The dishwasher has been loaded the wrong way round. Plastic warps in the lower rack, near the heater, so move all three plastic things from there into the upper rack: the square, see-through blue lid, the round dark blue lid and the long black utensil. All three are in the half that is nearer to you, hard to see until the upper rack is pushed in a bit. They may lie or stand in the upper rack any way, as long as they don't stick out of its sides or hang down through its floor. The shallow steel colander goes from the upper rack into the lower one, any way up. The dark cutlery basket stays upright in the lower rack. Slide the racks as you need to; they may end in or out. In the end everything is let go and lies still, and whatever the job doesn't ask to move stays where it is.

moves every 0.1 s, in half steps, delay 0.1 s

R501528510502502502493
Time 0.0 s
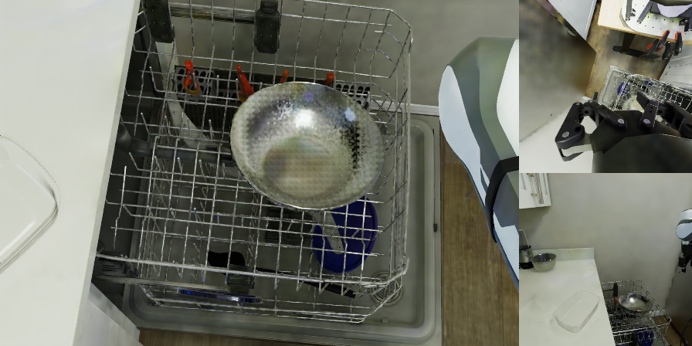C571 R587684315520597488405517474088e553584210

R501556520502506502493
R503564523503506505494
R502580527503510505490
R504588531505512507490
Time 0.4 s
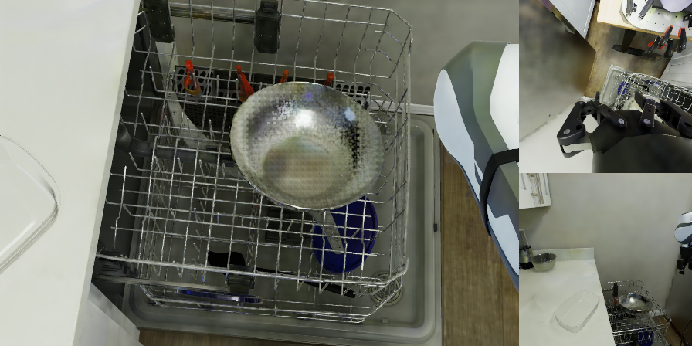C571 R587690317520597489405517475079e553584214

R503594533505514507492
R502576525505512507500
R504576527505512505490
R504578529505512505490
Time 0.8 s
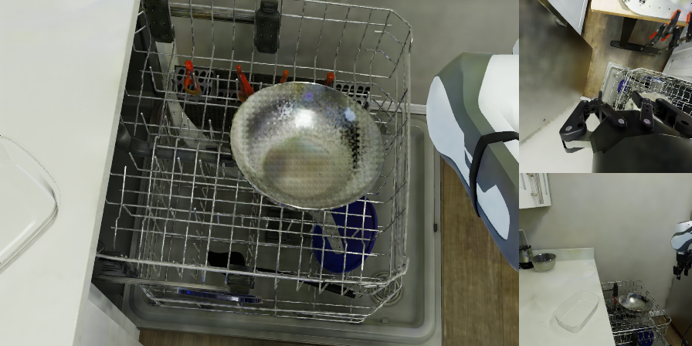C571 R587701321517598489403515478070e554585222

R504586531507514507492
R504572525505512507500
R506576525505512505489
R506580529505512505489
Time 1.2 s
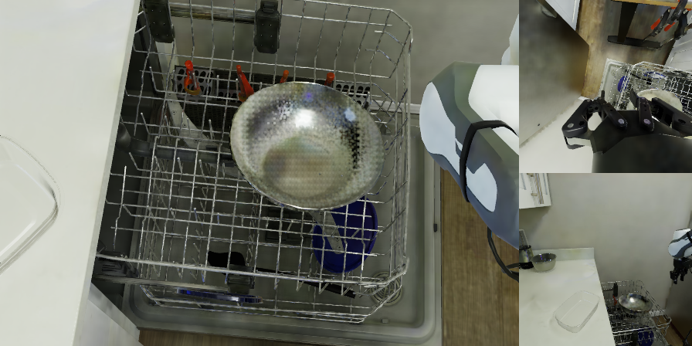C571 R587713325514599490402513483059e555587232

R505586535505514505491
R506570529505512505500
R509574534505512505490
R511576538505512505490
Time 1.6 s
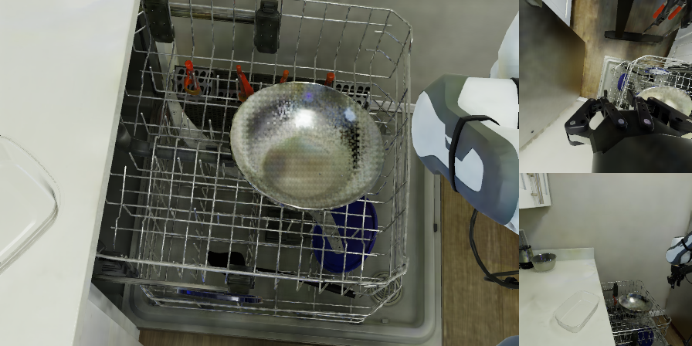C571 R587725329512599492401511487048e556590241

R510584542505512505492
R509570536503510505500
R507576537503510505490
R506580541505512507490
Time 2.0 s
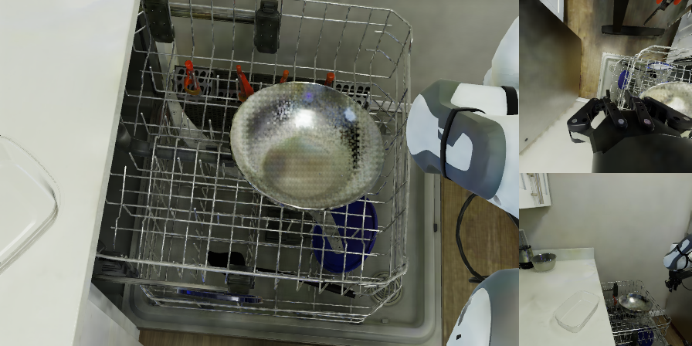C571 R588736332510599493401509492038e557595250

R506588543507512507492
R507574537505510505500
R507578537505508505490
R506580541505510507490
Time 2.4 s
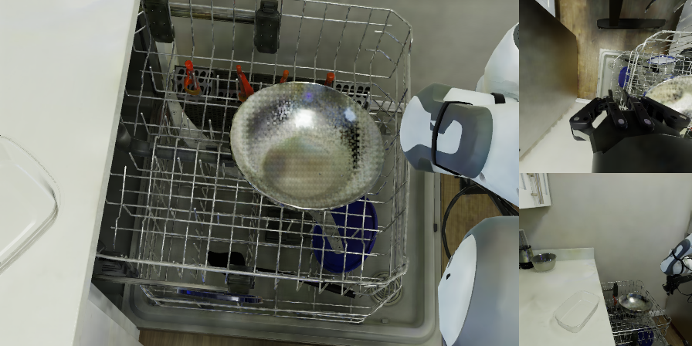C571 R589747337507600494400507497028e558601260

R506588543505510507492
R507572537505508507500
R506578539505508507489
R504582541505508507489
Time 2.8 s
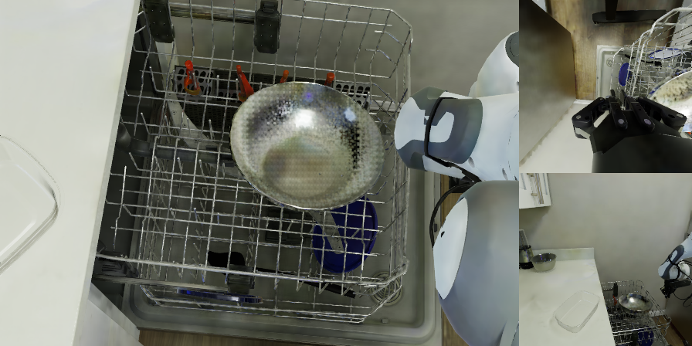C571 R589758341505600496400505502017e560609268

R504588545507510507492
R504574539505508505500
R488574539505508505493
R472572540505508507493
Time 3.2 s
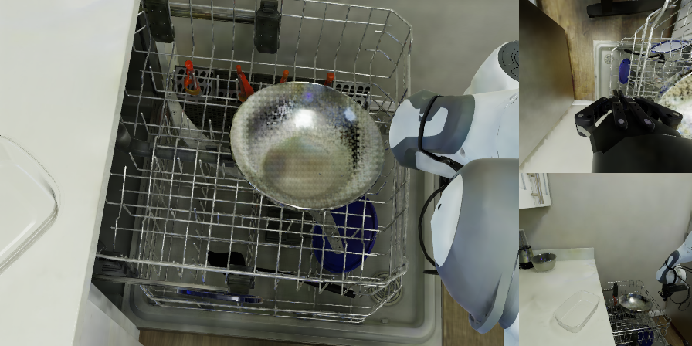C571 R589770345503600497400503506007e563617275

R460568541507510507494
R440554536505508505500
R427538530504506503500
R442520522502506502500
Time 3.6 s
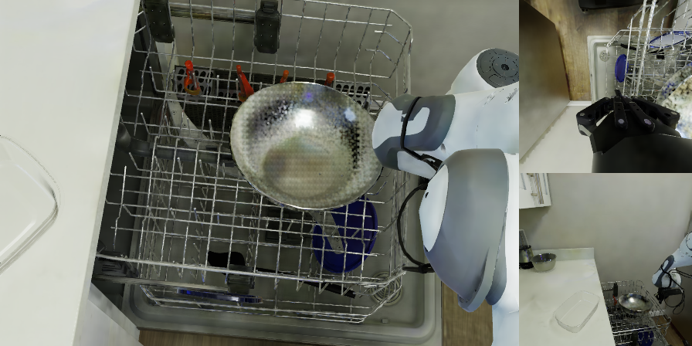C571 R582779349500600499400500508000e562624279

R432506520
R427500518
R419500516
R403500516
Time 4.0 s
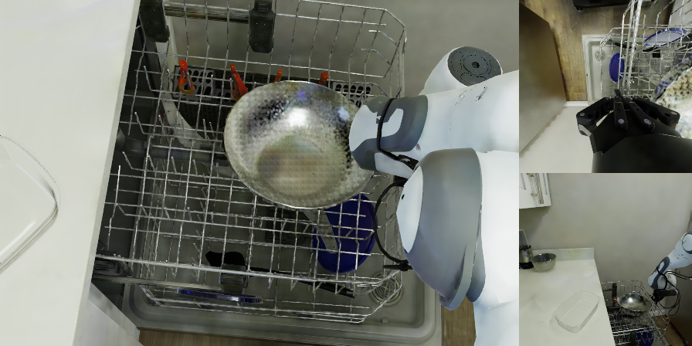C571 R574780351500600499400500509000e558626281

R390498516
R387498516
R407498513
R409498513
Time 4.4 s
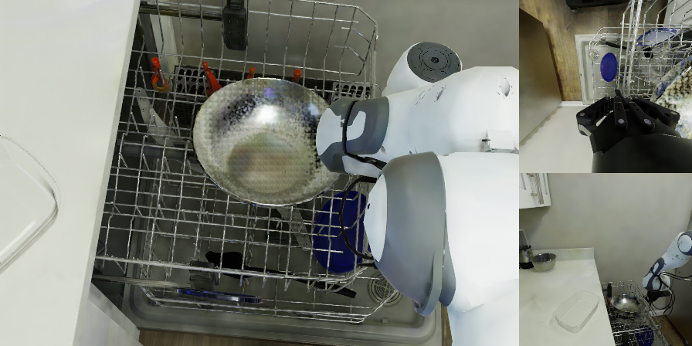C571 R561781352500600499400500508000e552626282

R409498513
R403498514
R419498513
R411498513
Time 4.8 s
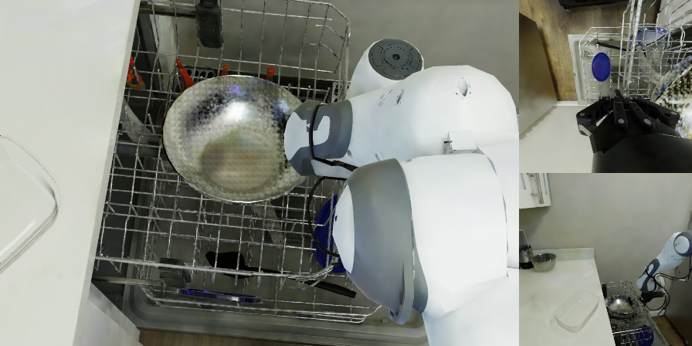C571 R548780353500600499400500508000e546626281

R407498515
R401500516
R417500514
R413500514
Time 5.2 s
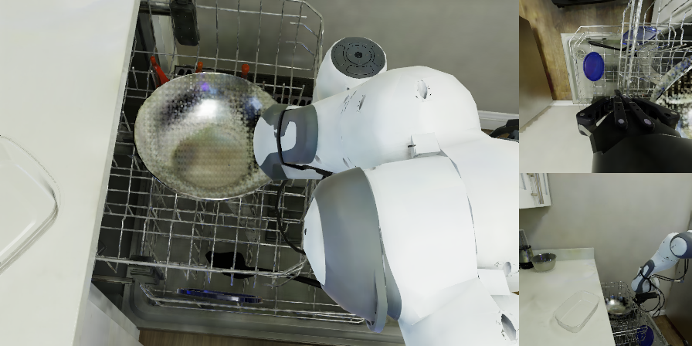C571 R536780355500600500400500508000e540627281

R409500513
R413500514
R409500513
R407500513
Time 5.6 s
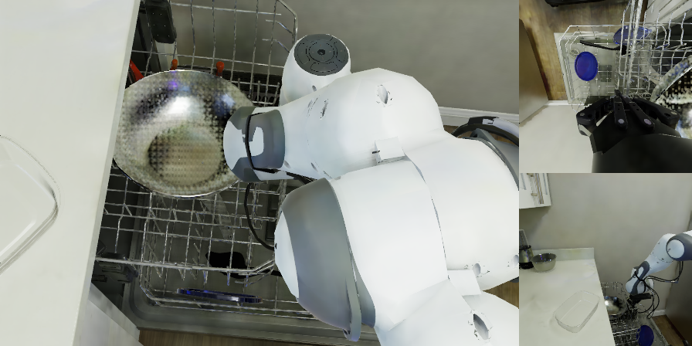C571 R525780356500600500400500509000e535628281

R419500513
R432500512
R460466508499504504500
R485432506499504508500
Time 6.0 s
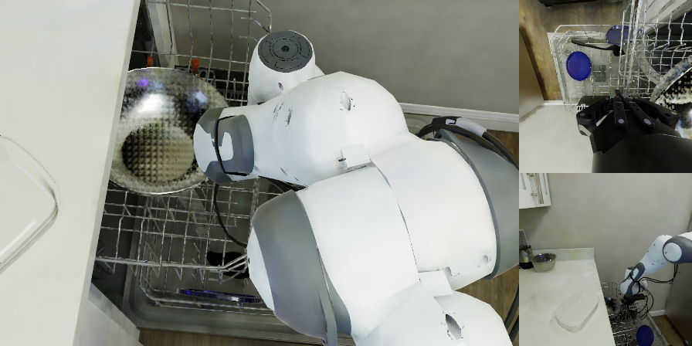C571 R514780357500600501400499508000e530629280

R491396505497504518500
R490368501496504526500
R479384491490502539517
R477414480483502546516
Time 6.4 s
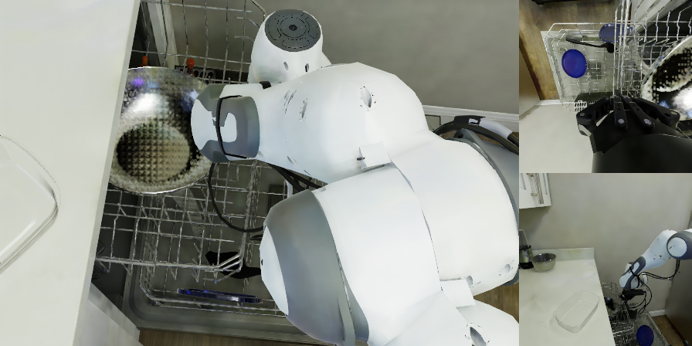C571 R511770361492600502401492511002e534625279

R475450476479502547528
R475476480479502545520
R473490488482500538512
R470496498487500531518
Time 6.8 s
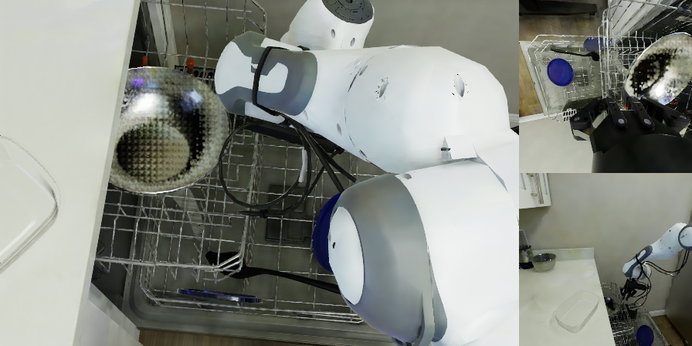C571 R508761359470595494405471515030e545620278

R467500503488500527514
R465502503490500525512
R469500506490500525500
R473500506490500525500
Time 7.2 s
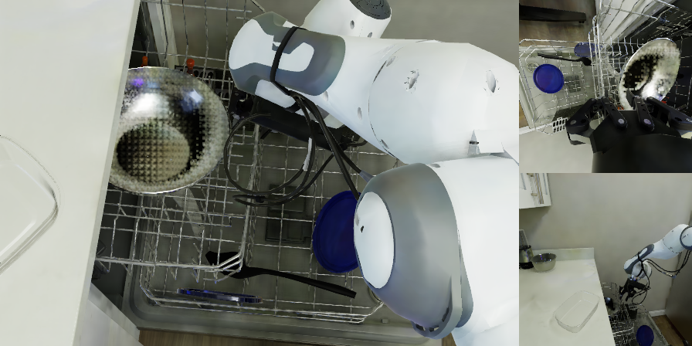C571 R504761359459591490409462518046e550623280

R481498505491500521500
R487498504494500515500
R492498503497498510500
R492496501499498508500
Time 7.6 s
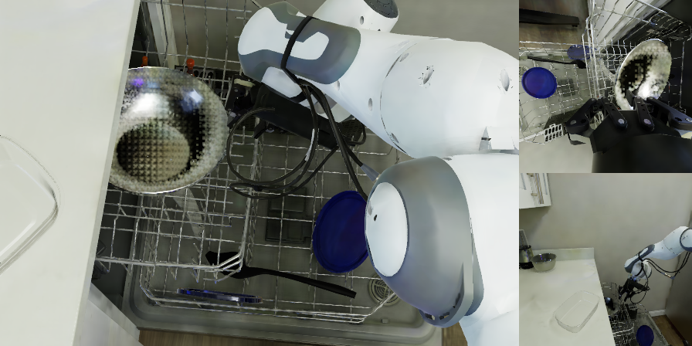C571 R502761360453587487412456519046e552626281

R492494499499498508500
R492494499497498506500
R496496499
R500498500
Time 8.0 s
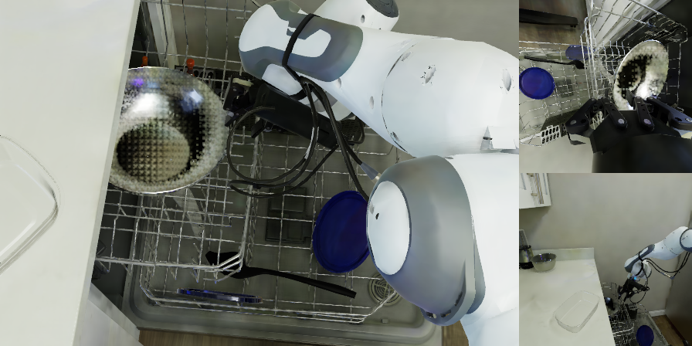C571 R501761360451586486413454519046e552626282

hold
hold
hold
hold
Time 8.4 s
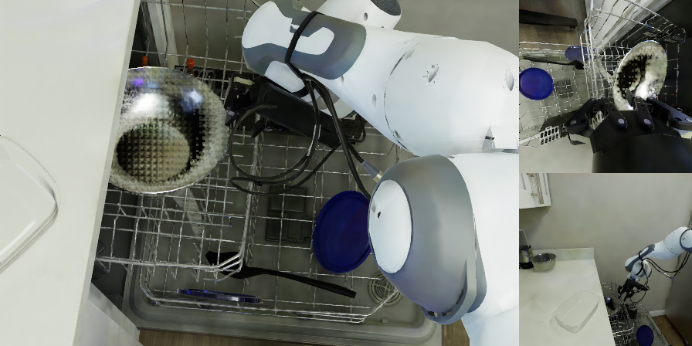C571 R501761360451586486414453519046e553627282

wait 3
R492516497
R482532495
R473552494
R466566495504500499500
R467566501507500497500
R469562504507500497500
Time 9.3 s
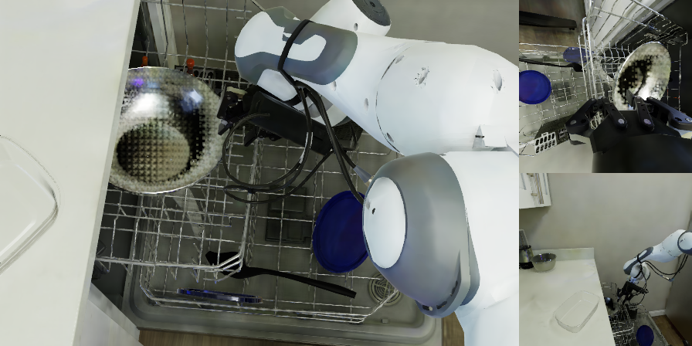C571 R498767358450585484414453519046e552630284

R477548507507500497500
R484534512507502497500
R492522513507502497500
R496512512505502497500
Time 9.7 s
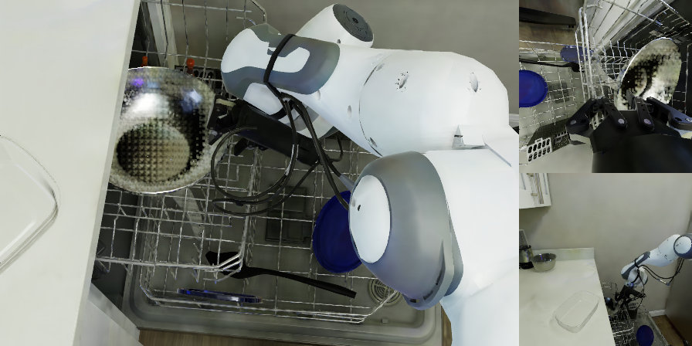C571 R494773357450585484414453518046e550635286

R498508512505502497500
R499506510505502497500
R499506508505502497500
R499508506505502497500
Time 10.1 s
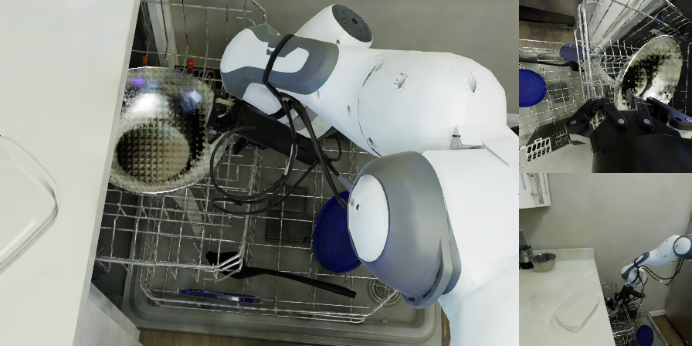C571 R494774357450585485414453518046e550636286

R499508506505502497460
R500506502503500496460
R502504500501500496460
R504502499500500498466
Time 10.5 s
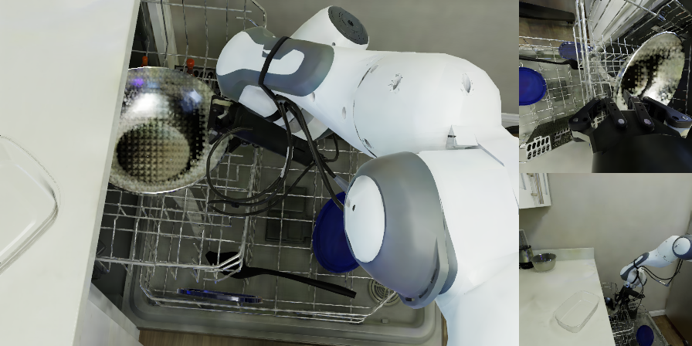C571 R493775358451586486413453518030e550636286

R506502499500500498475
R506500499500500498484
R504500499500500500492
R500496498500500500492
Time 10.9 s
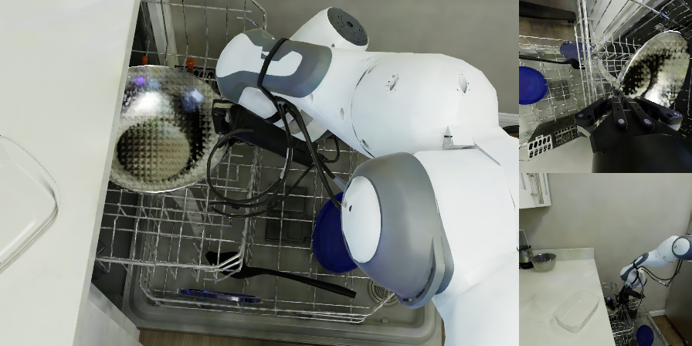C571 R494775358452587487413454518008e549636286

R506474501507500497492
R512450502513500494492
R524414500524498487492
R535380493533496483492
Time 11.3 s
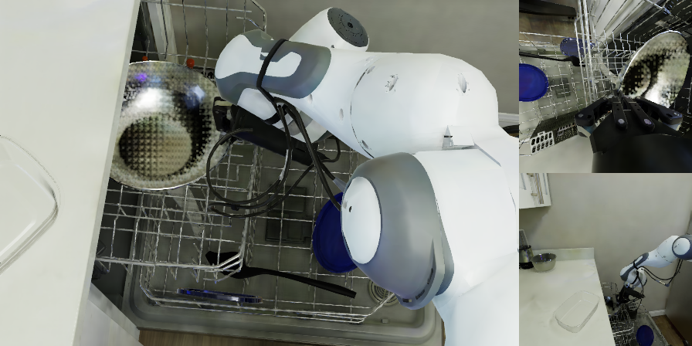C571 R495774360453588491412455517008e549634285

R557380484528496486492
R574394474518496490492
R587414470511496496492
R601440472505496497492
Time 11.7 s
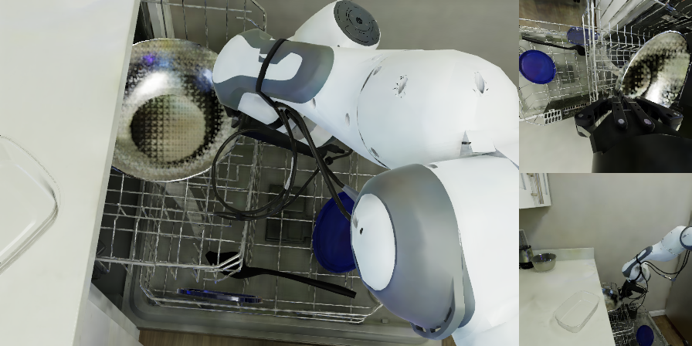C571 R502761362459591502409459511008e549622279

R604456477
R600466478
R568472478
R564470477497496504492
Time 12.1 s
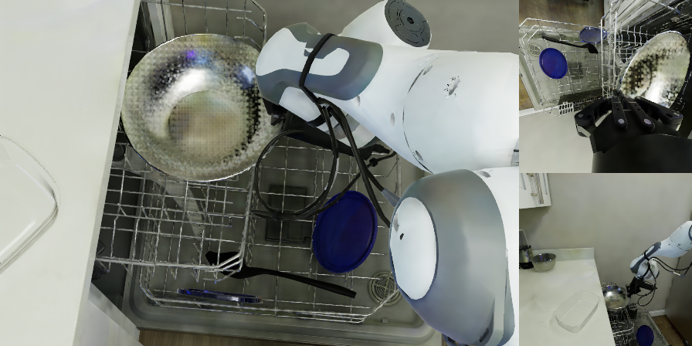C571 R518757362462592505408461510008e555617275

R566470477497496504492
R578468477497496504492
R562468479497496504492
R566470477497498504492
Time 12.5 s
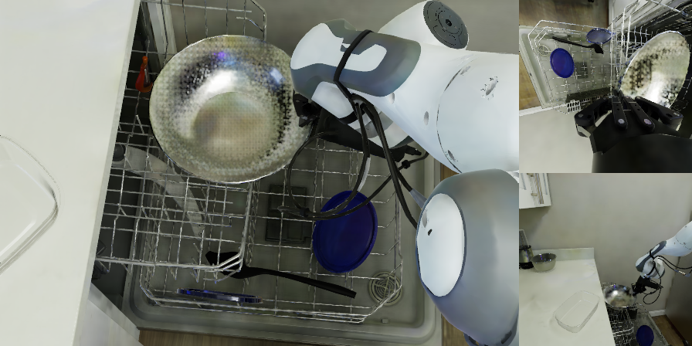C571 R529756361462592505408461510008e559615274

R568472476497502504492
R579474473497504504492
R560474476497504506492
R562476475499506506492
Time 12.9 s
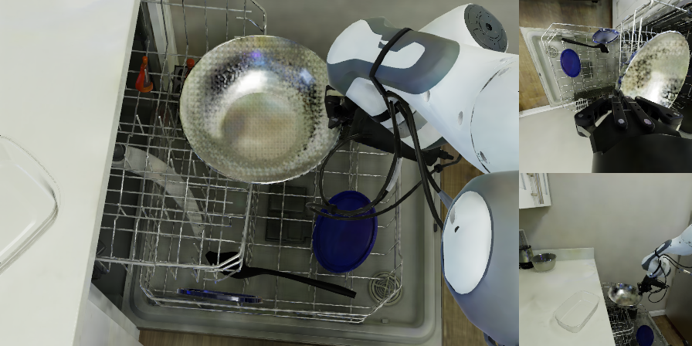C571 R540756360462592506408462513008e563614272

R565476473499506506492
R575478471499508504492
R558478474499506504492
R561478472499506504492
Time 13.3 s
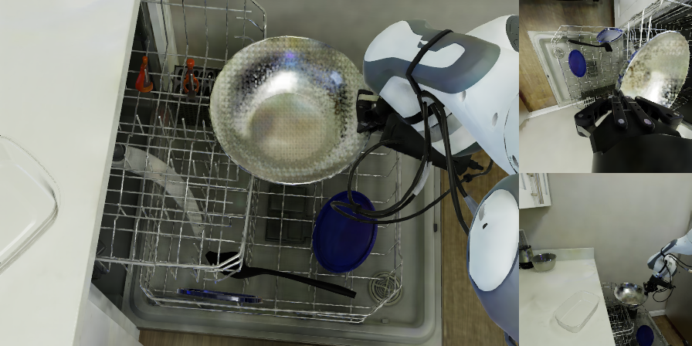C571 R553756358462592508410461518008e568613270

R565478473499508506492
R569480472499508506492
R556480476499506506492
R548478477499504506492
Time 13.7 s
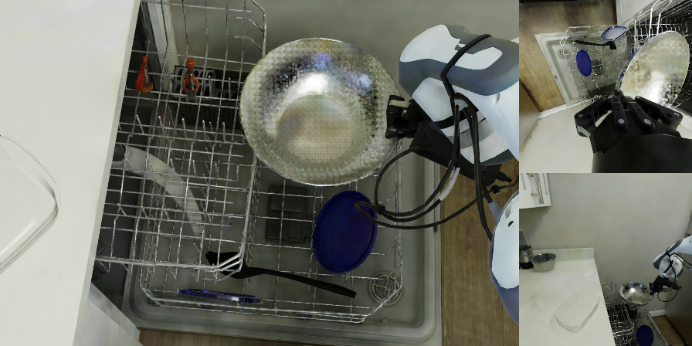C571 R564757356463592511411462523008e571613269

R537478479499504506492
R531478482499504506492
R525478481
R521478483499500506492
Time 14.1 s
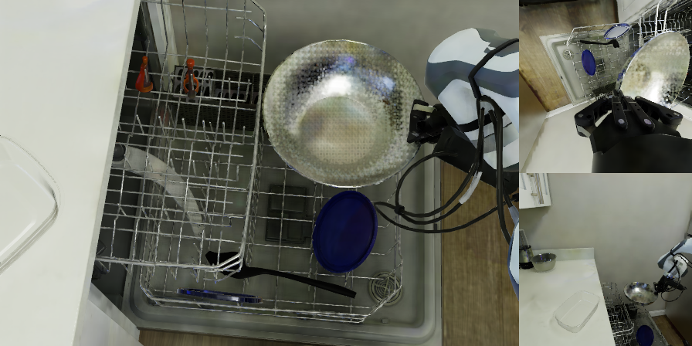C571 R572757354464592512412462527008e574613268

R514478484
R512478488499500506492
R510478487
R510476489
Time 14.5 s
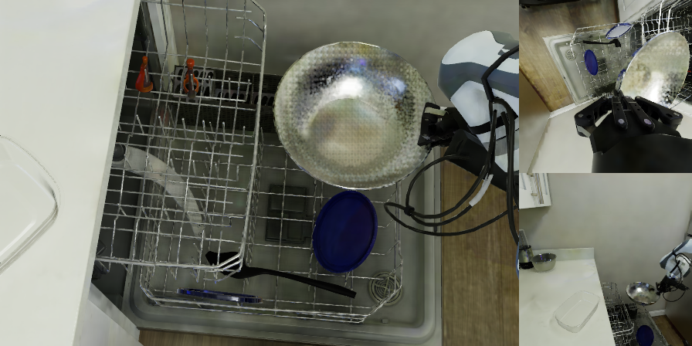C571 R576757353464592513412462529008e576613267

R510476489499500506492
R505476491
R499476492499498506492
R493476493501498506492
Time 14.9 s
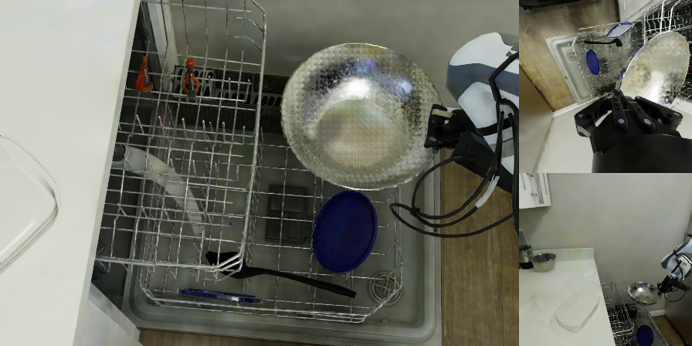C571 R579757352464593513413462530008e576613267

R491476495501498506492
R491476495501496506492
R491476495499496506492
R493478495499496506492
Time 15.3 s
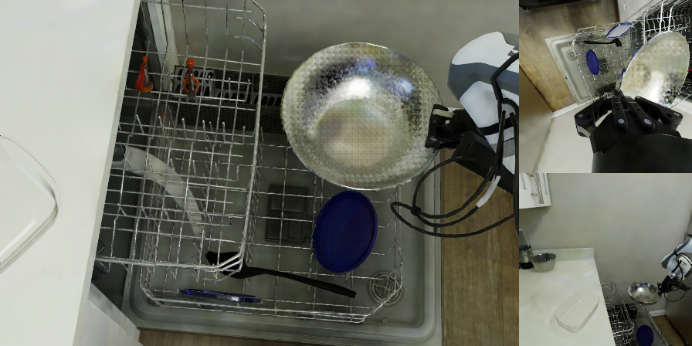C571 R579757352464592513413461530008e576613267

R495484495
R496492497
R496498497
R496504497
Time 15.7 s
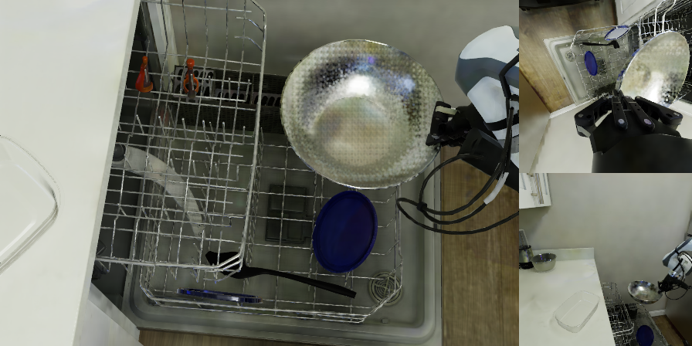C571 R578754352462591512413460529008e576611265

R498504498
hold
hold
hold
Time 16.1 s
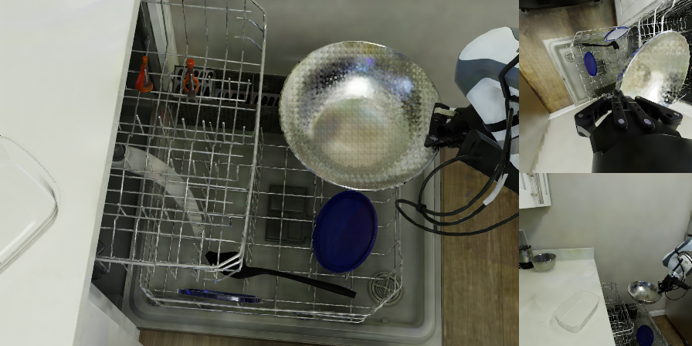C571 R578754351461591512413459529008e577612266

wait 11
R500530502500502498492
R499558504502504498492
R499586504502506498492
R497606504500508498492
R499614506500508498492
R500614512502508498492
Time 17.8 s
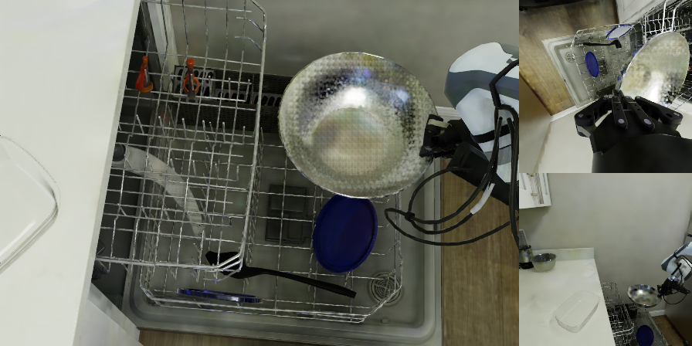C571 R578764350462592513414460531008e578616269

R499612518502506498492
R499610520504506499492
R501582520504506499492
R501584520504506499492
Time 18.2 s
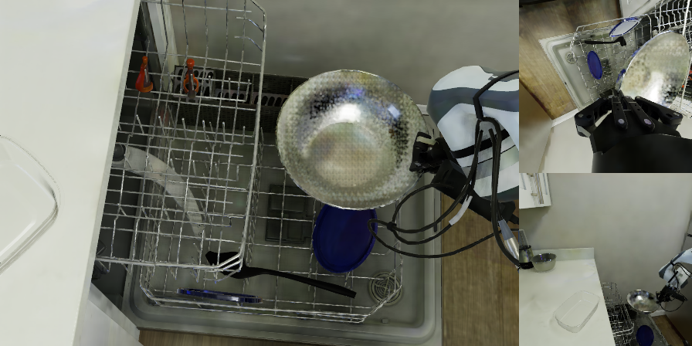C571 R577779349464592514414461534008e582626275

R501586518502506498492
R502596516502506498492
R502580514
R500588514502506498492
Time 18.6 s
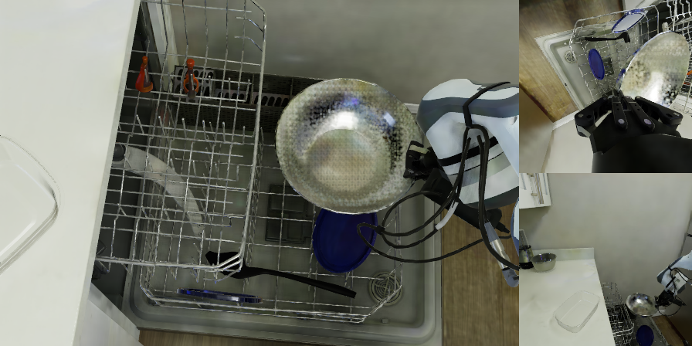C571 R578790350465592515415462536008e584635278

R500594514504506499492
R500602516504506499492
R498584514502506500492
R498590512502506500492
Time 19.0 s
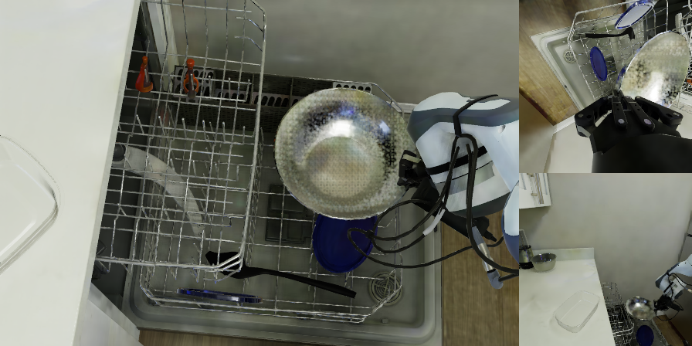C571 R577802350465592516416462538008e585645281

R496594514502506498492
R494602513505508497492
R494584511505506497492
R484588512502504498492
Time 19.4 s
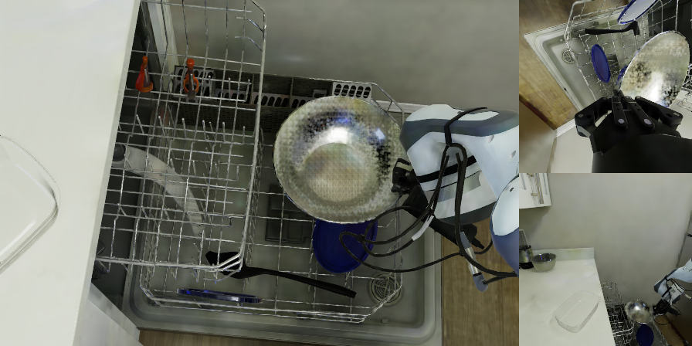C571 R577811351466592517417462540008e586655283

R476592513502504498492
R470600514
R474582510
R460582510
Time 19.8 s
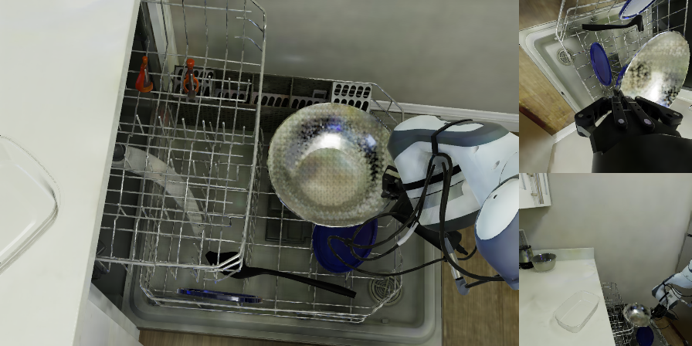C571 R574823352466592518418461542008e586666284

R450580511
R439580513
R440582511
R446580508
